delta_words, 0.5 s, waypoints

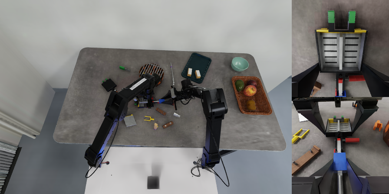R 132 963 513, -86 50 -6, -6 2 100, 24. L 31 960 506, 1 100 0, -7 0 100, 76. Camera 979, 2 87 49, 100 -2 0

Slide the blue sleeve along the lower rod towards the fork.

R left 10 up 1 away 1 tipaway 1 ccw 1 close 24 L left 1 away 1 close 41
